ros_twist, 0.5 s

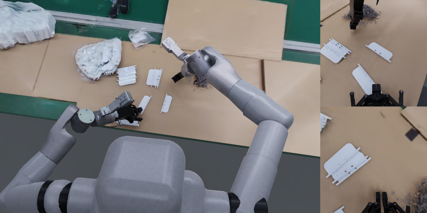R 536 -68 24, 24 25 -94, 69 -72 -2, 5. L 373 81 27, 41 -72 -56, -87 -49 0, 0. Camera -15 -25 1175, 34 2 -94, 7 -100 0

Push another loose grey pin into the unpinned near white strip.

right_twist: {linear: {x: -0.034, y: 0.013, z: -0.005}, angular: {x: 0.00, y: 0.00, z: 1.07}}
right_gripper: {position: 0.001}
left_twist: {linear: {x: 0.000, y: 0.000, z: 0.000}, angular: {x: 0.00, y: 0.00, z: 0.00}}
left_gripper: {position: 0.000}
